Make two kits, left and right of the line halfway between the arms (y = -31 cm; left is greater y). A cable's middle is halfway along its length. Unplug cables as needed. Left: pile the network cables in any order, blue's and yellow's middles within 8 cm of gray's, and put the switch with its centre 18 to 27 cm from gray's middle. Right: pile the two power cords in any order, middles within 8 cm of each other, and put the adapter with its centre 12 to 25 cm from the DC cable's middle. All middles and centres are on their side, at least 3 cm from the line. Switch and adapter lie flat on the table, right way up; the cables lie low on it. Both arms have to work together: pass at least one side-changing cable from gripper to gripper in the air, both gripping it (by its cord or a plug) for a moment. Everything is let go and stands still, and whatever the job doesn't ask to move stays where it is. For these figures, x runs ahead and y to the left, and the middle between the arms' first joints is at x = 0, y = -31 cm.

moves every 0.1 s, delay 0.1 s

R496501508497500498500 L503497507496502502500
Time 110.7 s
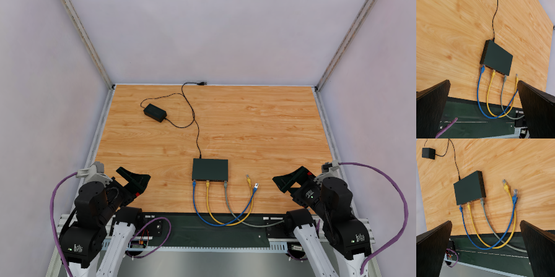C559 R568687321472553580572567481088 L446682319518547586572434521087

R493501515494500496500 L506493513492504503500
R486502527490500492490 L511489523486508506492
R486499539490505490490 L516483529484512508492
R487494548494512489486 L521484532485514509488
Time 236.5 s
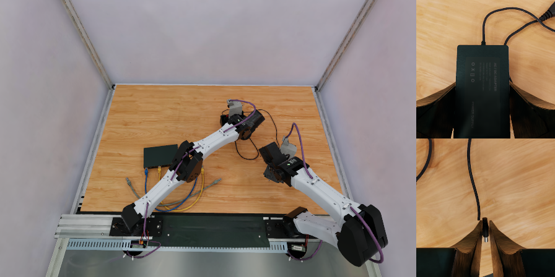C559 R571724343520586547590503456008 L526730408470557577594506532056

R501512492496498498493 L502476503504500497490
R500508494497498498493 L502476503504500497490
R499504498 L502476503504500497490
R499502500 L502476503504500497490
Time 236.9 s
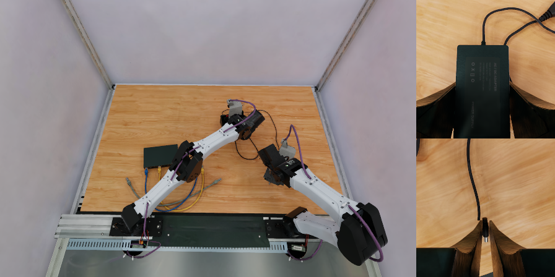C559 R571727341521587545590500457008 L526730408470557577594506532056

L502476503504500497490
L502476503504500497490
L502476503504500497490
L502477503504500497490
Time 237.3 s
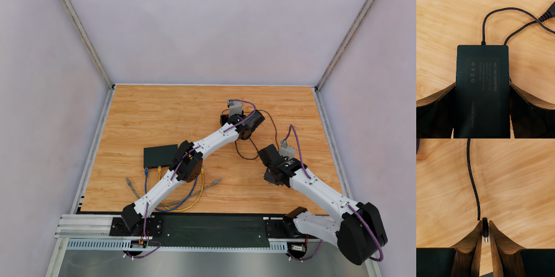C559 R571727341522587544590500457008 L526729408471557577595505532056

L502482502503500497490
L501491502
hold
L500505501
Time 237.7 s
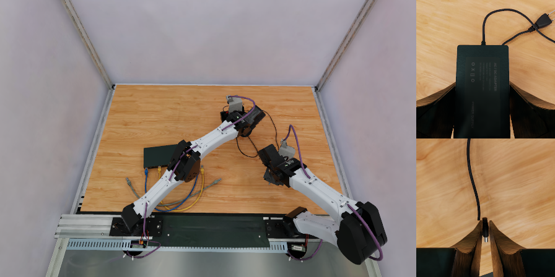C559 R571727341522587544590499457008 L527722408473555579595501532056

L500506501
L500506501
L497511491
L495515481
L495521480
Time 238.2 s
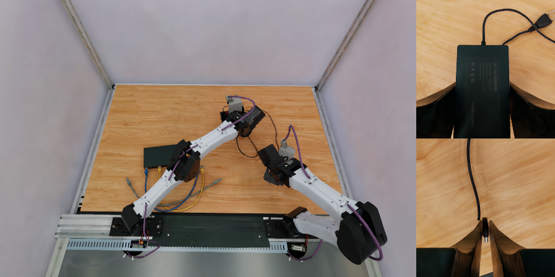C559 R571727341522587544590499457008 L525723407472556578595502532056

L501520488
L509522495504500497490
L508528496503500498490
R487499493500502500493 L505531496
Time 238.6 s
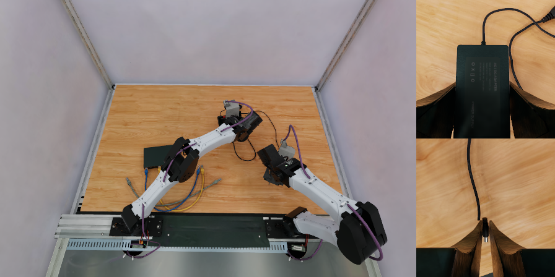C559 R571727341522587544590499457008 L523727404472556578595502532056

R475497487500504500493 L504530497
R464496481500507500493 L503528498
R463491481500512501493 L503528497
R473487489502514502493 L502527496
